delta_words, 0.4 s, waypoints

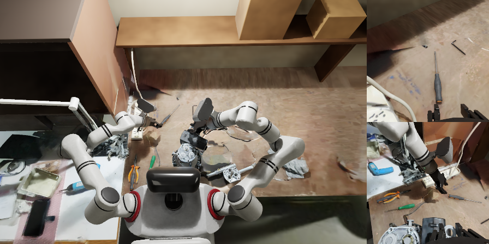R 33 893 434, -54 81 23, 39 0 92, 24. L -155 1102 569, 31 86 41, 80 0 -60, 45. Camera 1204, -1 89 46, 100 1 0

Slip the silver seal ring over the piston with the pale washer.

R right 3 down 1 near 45 ccw 3 tipleft 1 close 24 L right 0 open 1
